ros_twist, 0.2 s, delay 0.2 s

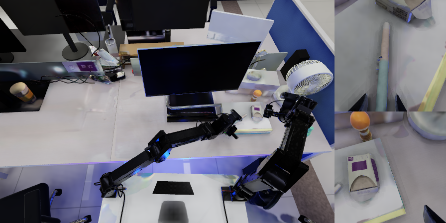R 343 -501 194, 63 -16 -76, -25 -97 -1, 84. L 349 -321 56, 50 -69 -53, -81 -59 0, 28. Camera -129 20 957, 52 2 -85, 3 -100 -1

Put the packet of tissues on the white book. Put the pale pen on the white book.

right_twist: {linear: {x: 0.000, y: 0.000, z: 0.000}, angular: {x: 0.00, y: 0.00, z: 0.00}}
right_gripper: {position: 0.084}
left_twist: {linear: {x: -0.041, y: 0.058, z: 0.101}, angular: {x: 0.03, y: 0.02, z: 0.00}}
left_gripper: {position: 0.042}
